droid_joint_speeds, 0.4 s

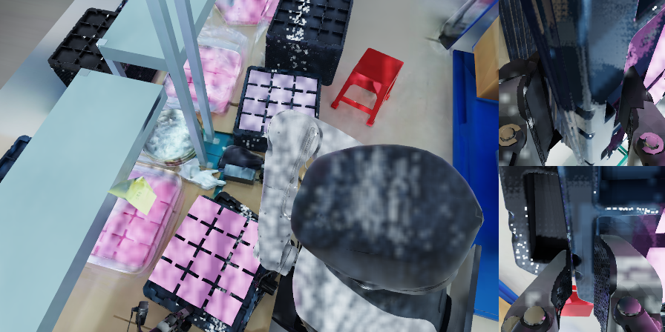R joints -146 97 142 -119 26 18 56, 189 -41 124, 0 -23 -97, 100 -1 0, 12. L joints 27 -32 -14 -72 -35 -8 -80, 358 260 110, -25 -68 -68, 0 -71 71, 35. Camera 185 172 1146, 20 -40 -89, -89 -45 0

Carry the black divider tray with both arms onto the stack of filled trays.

[0.04, -0.02, 0.03, -0.01, 0.02, -0.03, 0.04, 1.00, -0.03, 0.02, -0.01, -0.05, -0.01, 0.04, -0.01, 1.00]
